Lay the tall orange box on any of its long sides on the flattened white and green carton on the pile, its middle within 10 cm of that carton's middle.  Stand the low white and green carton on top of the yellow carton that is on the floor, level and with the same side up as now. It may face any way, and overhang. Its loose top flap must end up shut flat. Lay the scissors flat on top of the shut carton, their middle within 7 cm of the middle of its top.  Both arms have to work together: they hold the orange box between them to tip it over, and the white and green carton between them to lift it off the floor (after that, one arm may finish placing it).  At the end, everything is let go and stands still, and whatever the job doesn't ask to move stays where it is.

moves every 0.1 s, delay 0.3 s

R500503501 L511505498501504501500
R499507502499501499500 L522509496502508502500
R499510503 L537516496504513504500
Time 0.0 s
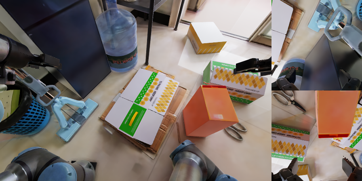C558 R597590323503589546400499508088 L413587335504588547400501506087

R499511504498502499500 L543519497505515504500
R500510505498503499500 L552525500506518505500
R500510506498503499500 L556528502506520504500
R501509506498503498500 L560530504507521505500
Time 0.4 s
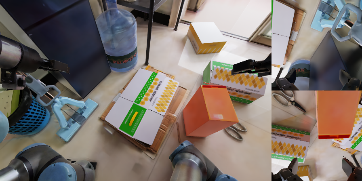C558 R597592324504589545400500509088 L422591333506587549402497518087

R501509506498502498500 L560530504507522504500
R501508506497503498500 L559530504507522504500
R500507506497503499500 L558531503507523503500
R500506507497503498500 L558531502508523503500
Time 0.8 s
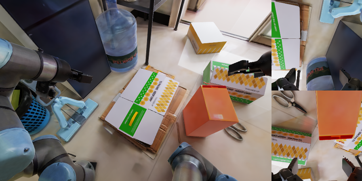C558 R597596326508591542401503513088 L446603334516583554411488544087

R499505508497503498500 L557530501509524503500
R499505509497503497494 L556529498509524503493
R498505509496503497494 L554528496509525502493
R497505509496503497490 L553527492509525501489
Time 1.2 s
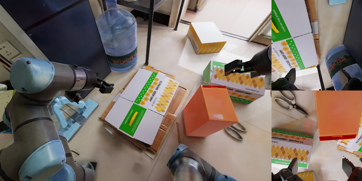C558 R597599328511592538401505516088 L465613335527579556426480564087

R496506509495503497495 L551526490510525501500
R495507509495504496491 L549524486511524500492
R494508510495504495495 L548523484512524499495
R493509510495504495490 L546521480513524499491
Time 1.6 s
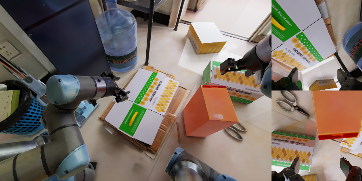C558 R596601331515593533402509520079 L485623334543573553450470581078

R493509510494503495495 L544519477513524499494
R492510510493503494491 L542516473514523498491
R491512510492503494495 L540516471515522498495
R490514509491504493491 L539514468516521498491
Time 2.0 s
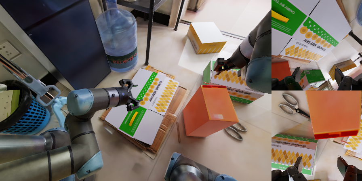C558 R594605335522594525404516523070 L502631328559564548476457587069

R490515509491504492500 L537512467516520498500
R489517508491504491494 L536510465517518497494
R489518508490503491500 L535509463518517497500
R490520507489503491500 L536508462519515498500
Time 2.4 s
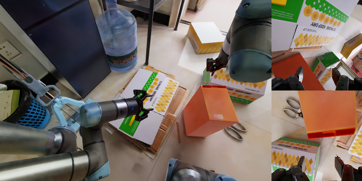C558 R590610338531594514407527525060 L517636317573554541498441581059

R490521507489503490500 L535506462519514498500
R491523506489504489500 L537506462520513499500
R491524505488504488500 L537506461520512499500
R492528504487504487500 L542506462522511500500
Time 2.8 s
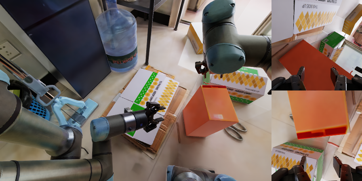C558 R586618341543590498413543524057 L532640302584541535513422561056

R493530503487503487500 L544506463522510500500
R495534501486503486500 L550508467523509502500
R497535499486504485500 L552509470523508502500
R500536497486504485500 L554511477522507503500
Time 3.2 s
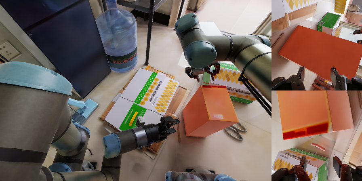C558 R583627342555582484421557521057 L545642289589533532519410539056

R502535496487504486500 L552513482520507504500
R505532494488503487500 L549514490514504504500
R506530494489503488500 L545515494509503502500
R508526493493502491500 L536515501503501501500
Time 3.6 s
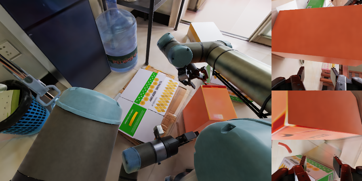C558 R583640341568566467434574512057 L564645279591527531525404509056

R508523493495501495500 L529516504
R505513495 L516510504
R503506498 L507504501
hold
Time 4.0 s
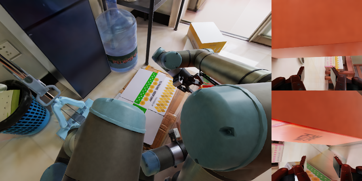C558 R585651339575551458445583504057 L579651277592526531528404498056

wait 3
R500501495 L500500505
R500501489 L500501510
R500501486500501499500 L501501513
R499499487 L501501512
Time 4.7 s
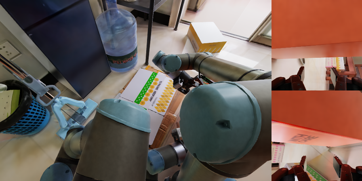C558 R586653338575550457446584503057 L582652278591526531528404498056

R499499489 L501501511
R498498489 L501501510501501501500
R499499491 L501501509
R499499492 L501500508
